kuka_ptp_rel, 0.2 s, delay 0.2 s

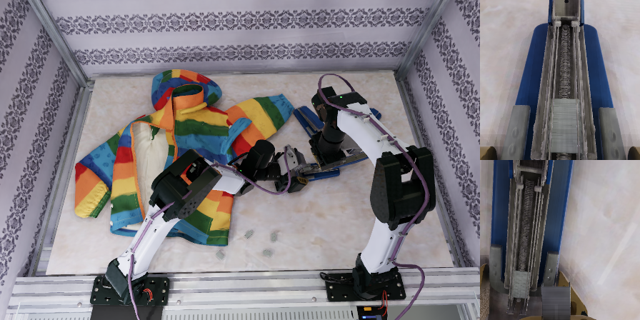R joints 13 105 85 -72 -3 84, 321 -219 95, -6 3 -100, -94 -33 4, 10. L joints -45 137 77 35 31 13, 337 -178 11, 16 -91 -38, -98 -17 1, 59. Camera -150 8 953, 49 1 -87, -2 -100 -1

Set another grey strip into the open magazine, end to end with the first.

R: PTP_REL {A1 0.02, A2 0.63, A3 -0.54, A4 1.10, A5 -0.08, A6 0.77}
R: GRIP(0.0)
L: GRIP(44.6)
